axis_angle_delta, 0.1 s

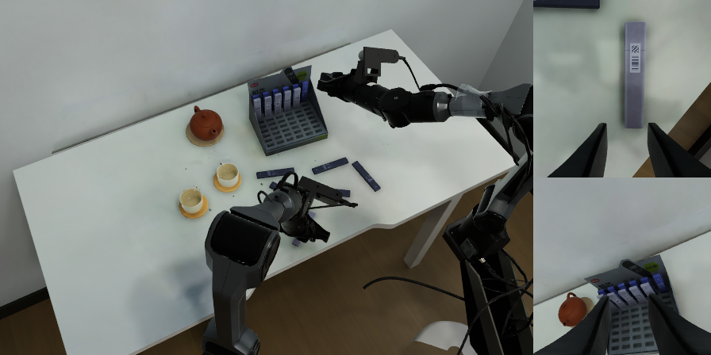R 421 -148 253, 90 10 -42, -9 -91 -41, 32. L 197 57 51, 12 -15 -98, -80 -60 0, 30. Camera -250 365 1123, 48 -25 -84, -46 -89 0

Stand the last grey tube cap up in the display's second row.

right position: -1.2 0.7 -3.3; rotation: 0.68 0.71 0.18 7.9; gripper: 3.2
left position: 1.4 2.6 2.8; rotation: -0.27 -0.23 0.93 6.4; gripper: 3.1
